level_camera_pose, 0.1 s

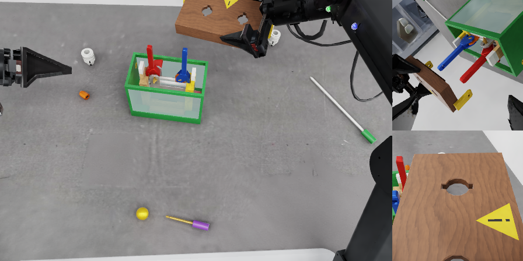R 96 451 482, -78 55 31, 31 -11 95, 96. L -215 468 359, 86 43 26, -50 68 54, 70. Camera 704, 5 89 46, 100 -5 0
R524613370422555531531489595096 L446617340586543526450568554070

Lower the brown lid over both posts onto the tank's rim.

R509613364417551520520495598055
